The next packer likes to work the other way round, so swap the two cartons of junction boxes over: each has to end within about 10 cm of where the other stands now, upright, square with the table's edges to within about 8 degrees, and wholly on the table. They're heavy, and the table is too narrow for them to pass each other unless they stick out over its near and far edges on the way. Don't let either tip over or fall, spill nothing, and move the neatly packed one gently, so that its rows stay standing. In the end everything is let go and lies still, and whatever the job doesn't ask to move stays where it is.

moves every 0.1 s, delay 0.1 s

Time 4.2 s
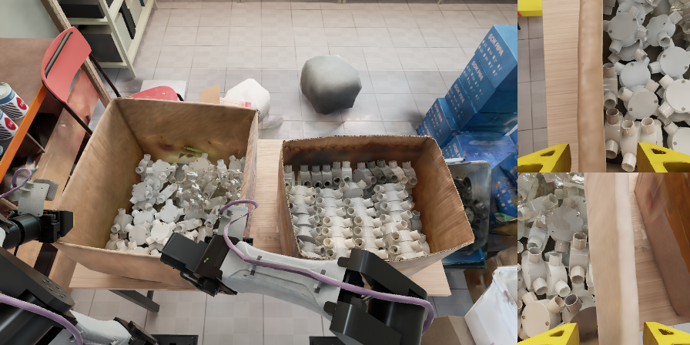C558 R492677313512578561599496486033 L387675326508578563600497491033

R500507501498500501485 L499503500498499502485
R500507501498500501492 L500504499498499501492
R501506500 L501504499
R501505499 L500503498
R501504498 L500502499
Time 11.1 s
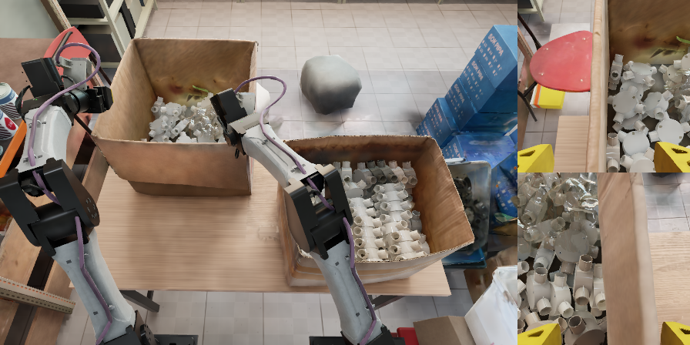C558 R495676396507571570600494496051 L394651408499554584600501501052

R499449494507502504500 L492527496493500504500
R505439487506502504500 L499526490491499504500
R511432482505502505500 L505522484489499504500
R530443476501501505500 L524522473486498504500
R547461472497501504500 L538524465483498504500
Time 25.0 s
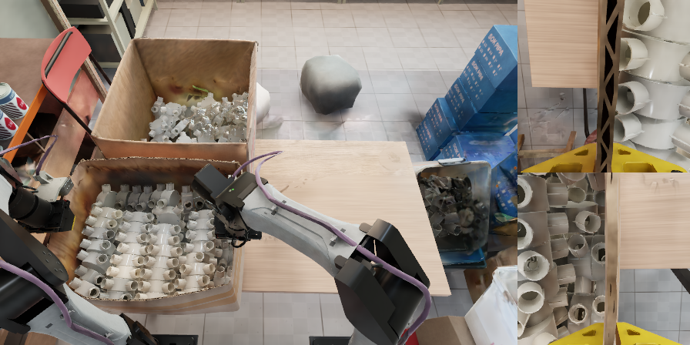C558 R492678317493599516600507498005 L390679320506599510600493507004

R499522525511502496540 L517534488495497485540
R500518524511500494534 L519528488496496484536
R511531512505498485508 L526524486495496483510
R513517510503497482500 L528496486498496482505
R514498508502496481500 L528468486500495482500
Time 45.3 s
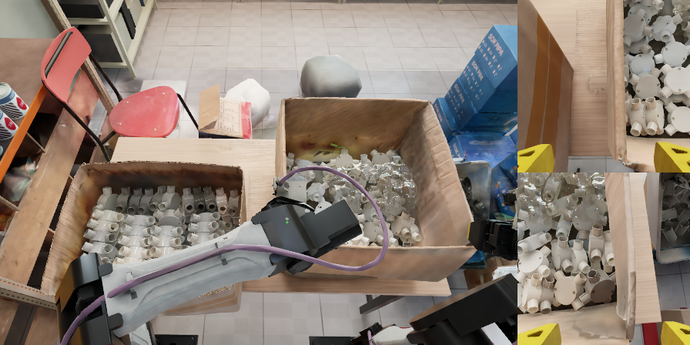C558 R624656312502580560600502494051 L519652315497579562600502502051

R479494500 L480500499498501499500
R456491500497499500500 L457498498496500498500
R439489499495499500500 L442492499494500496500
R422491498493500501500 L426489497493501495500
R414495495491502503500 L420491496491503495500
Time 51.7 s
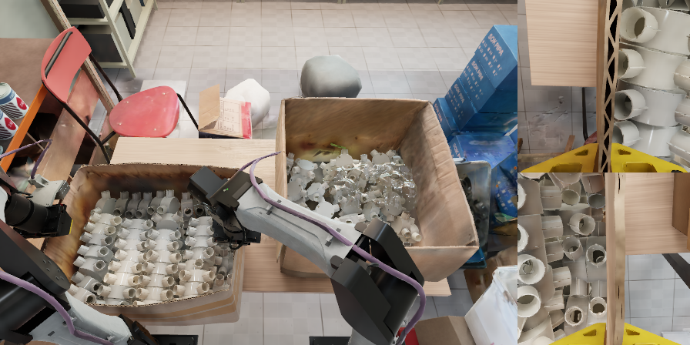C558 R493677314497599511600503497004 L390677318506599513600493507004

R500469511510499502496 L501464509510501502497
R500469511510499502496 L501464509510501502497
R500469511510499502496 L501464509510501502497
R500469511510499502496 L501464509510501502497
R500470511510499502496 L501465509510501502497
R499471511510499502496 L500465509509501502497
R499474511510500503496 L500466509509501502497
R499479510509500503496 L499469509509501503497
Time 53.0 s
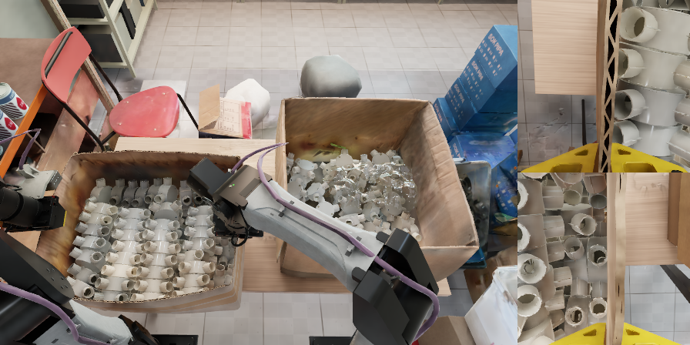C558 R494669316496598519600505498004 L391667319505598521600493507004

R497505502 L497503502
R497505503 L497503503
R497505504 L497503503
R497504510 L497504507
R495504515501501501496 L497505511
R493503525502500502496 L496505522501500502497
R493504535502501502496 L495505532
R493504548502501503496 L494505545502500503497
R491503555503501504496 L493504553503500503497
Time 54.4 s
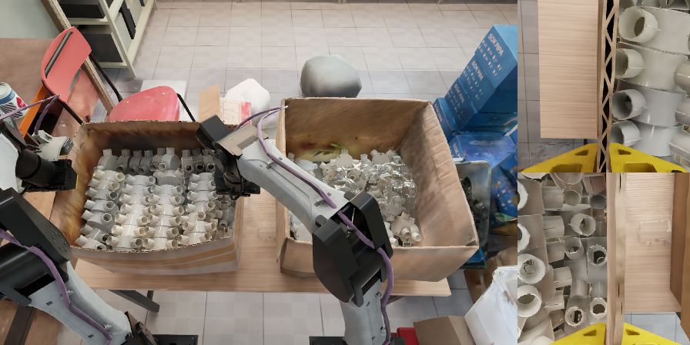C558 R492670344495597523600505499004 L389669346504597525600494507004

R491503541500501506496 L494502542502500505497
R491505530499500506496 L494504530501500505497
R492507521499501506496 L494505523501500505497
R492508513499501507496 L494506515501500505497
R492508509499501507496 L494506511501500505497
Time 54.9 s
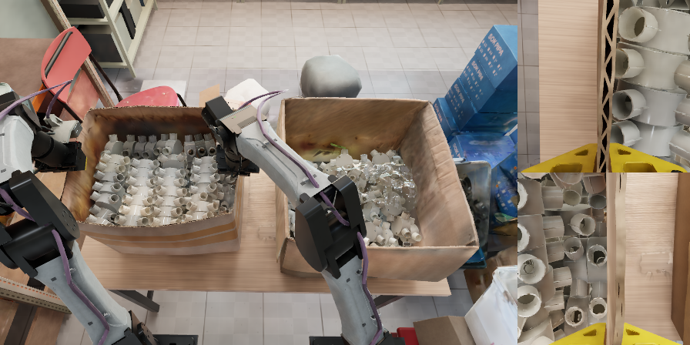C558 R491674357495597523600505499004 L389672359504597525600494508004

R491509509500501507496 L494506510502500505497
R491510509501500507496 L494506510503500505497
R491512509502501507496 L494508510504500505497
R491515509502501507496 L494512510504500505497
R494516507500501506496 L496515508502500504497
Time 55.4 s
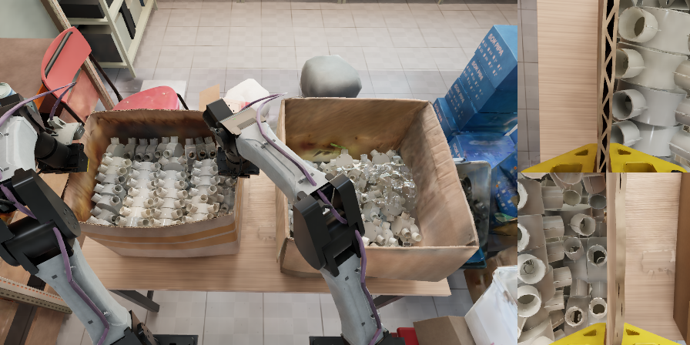C558 R491677357495597522600505499004 L389675359504597524600494508004

R496514503499501504496 L497515505500500503497
R497514501497501504496 L498515502499500503497
R498517500496500503496 L499517500498500502497
R498520499495500502540 L499519498497500502540
R499522497494500502540 L499520497496500502540
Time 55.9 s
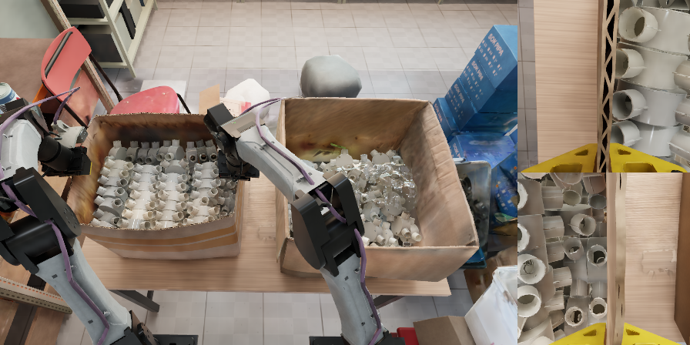C558 R491679358496597522600505499011 L389677359504597523600494507011

R499520492492501502534 L500519494495499502535
R501529478486500501509 L500532487489498500510
R502522468482500501500 L501530478485497498505
R501510461481500501500 L501520472484497498500
R501491453481499501500 L503502465484496498500
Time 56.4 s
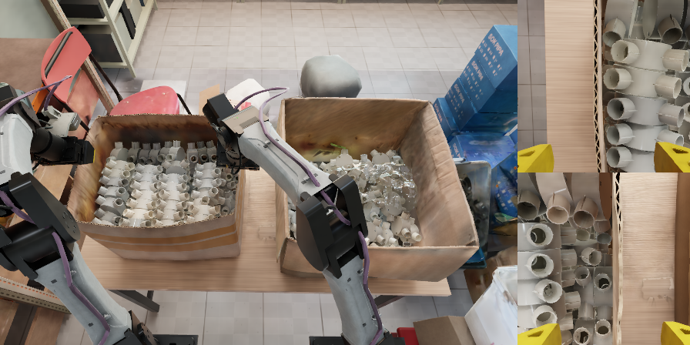C558 R491671363495594534600506499051 L389666362503594533600496503051

R501477448482500500500 L502487459484496497500
R501479446480500499500 L501486458484496497500
R500489446478499498500 L501493459483496496500
R501515452475500497500 L502518465482496495500
R502535457473500495500 L501536473482496494500
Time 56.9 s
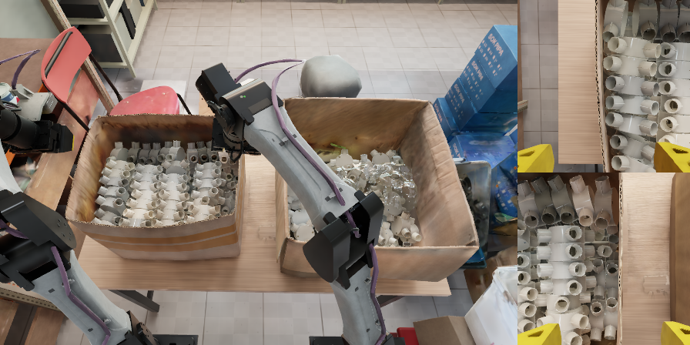C558 R491645358491591541600510501051 L390643355500592539600498503051

R501548463473500495500 L499548480482496494500
R497549468475500496500 L496552485482495495500
R494549472476500498500 L495554487482495495500
R493549473477500498500 L494554488482495496500
R492548474477500499500 L493553488482495496500
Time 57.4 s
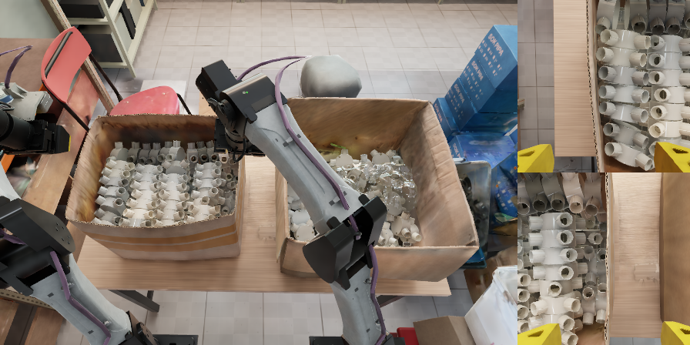C558 R494643354494592538600507500051 L392640352502592538600497503051

R492548474478500499500 L493552488482495496500
R491546476479499499500 L492548490484496497500
R491540481481499500500 L492543491486496498500
R490527487486499502500 L493534493489497499500
R492514491491499504500 L495519497494498500500
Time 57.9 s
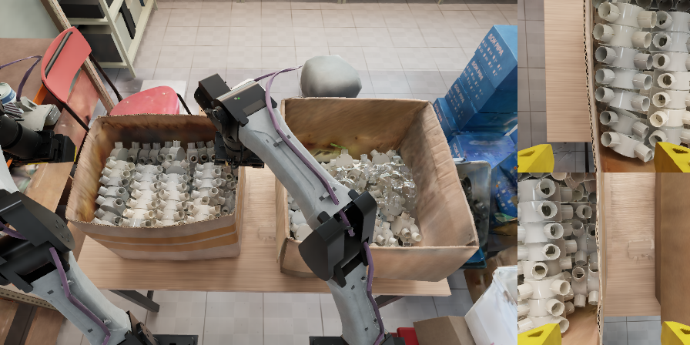C558 R494653350499597525600502498051 L391650349505596527600493505051

R494502494496499504500 L496504500
R496497497499499504500 L498498501
R498496499 L500498501
R499496500 L501498501
R500494502 L501498501
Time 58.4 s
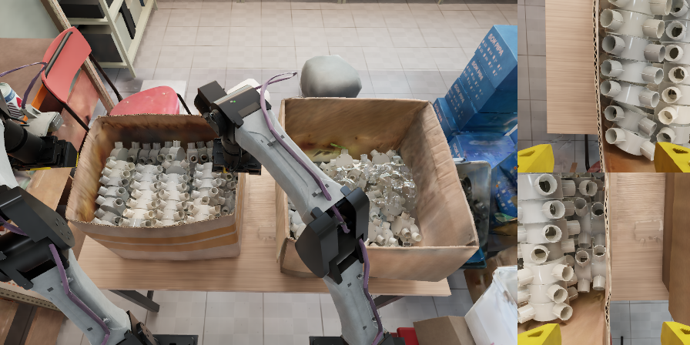C558 R492657347496598517600504498051 L390653349504597524600494507051

R500493503 L501498500
R500493502 L501498500
R501493502 L501498500
R501493501 L501498500
R501495501 L501498500
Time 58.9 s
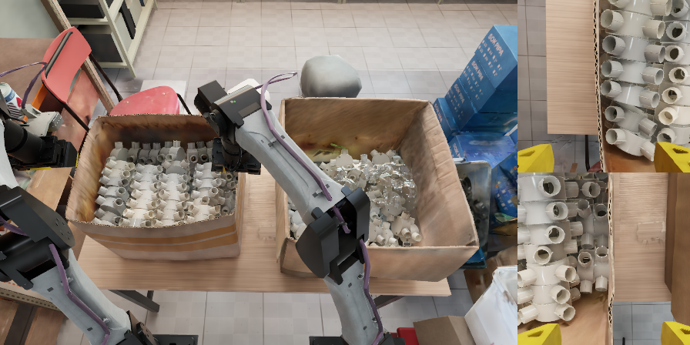C558 R492656347495598518600506498051 L390653349504597524600494507051

R501499501 L501498500
L501498500
R501502501 L501498500
R501502501 L501498500
R501502501 L501498500
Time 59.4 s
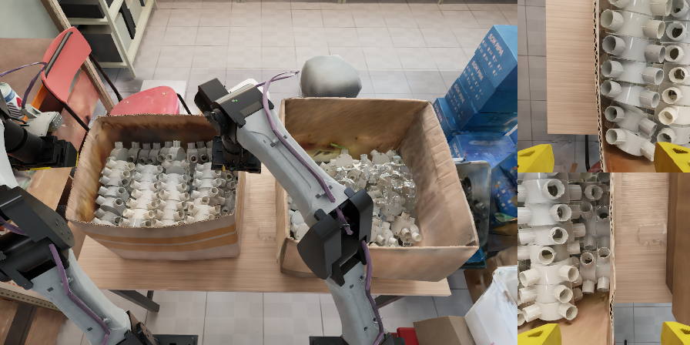C558 R492655347494598519600507498051 L390653349504597524600494507052

R501502501
hold
hold
hold
hold
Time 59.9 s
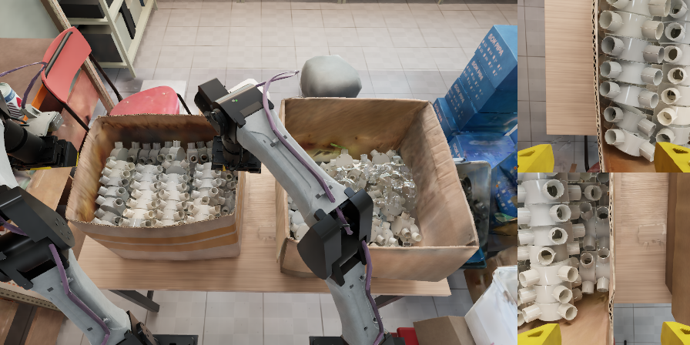C558 R492655347494598520600506498051 L390653349504597524600494507052

hold
hold
hold
hold
hold
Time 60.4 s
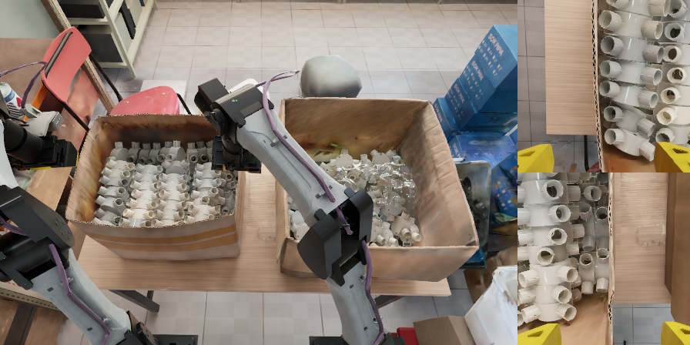C558 R492655347494598520600506498051 L390653349504597524600494507052

done
